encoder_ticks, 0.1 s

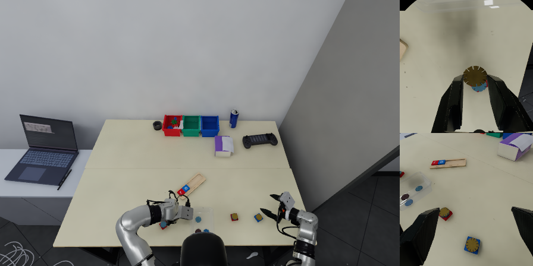R joints -11 -63 -23 17 32 27 78, 289 -289 157, 60 68 -41, 71 -69 -11, 84. L joints -109 55 -107 -20 -52 54 -36, 262 124 74, 5 0 -100, -99 9 -5, 27. Camera -48 17 1029, 65 -2 -76, -3 -100 0
1918,1335,1783,2239,2408,2356,2938,84,810,2679,829,1823,1451,2661,1636,27

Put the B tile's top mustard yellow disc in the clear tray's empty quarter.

1918,1335,1783,2239,2408,2356,2938,84,822,2574,891,1883,1371,2733,1680,22
